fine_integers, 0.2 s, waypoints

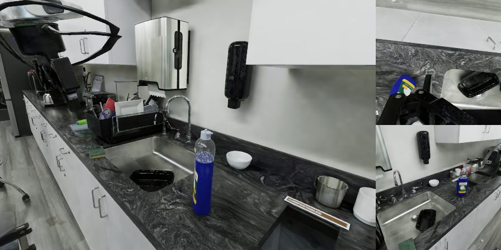R 329 10 347, 21 1 -98, -11 99 -1, 87. Camera 231 -472 437, 68 68 -28, 72 -70 3
32896,998,34685,-1678,29199,13,8745

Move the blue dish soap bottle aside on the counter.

37940,-1469,34440,-3500,29634,-140,8744
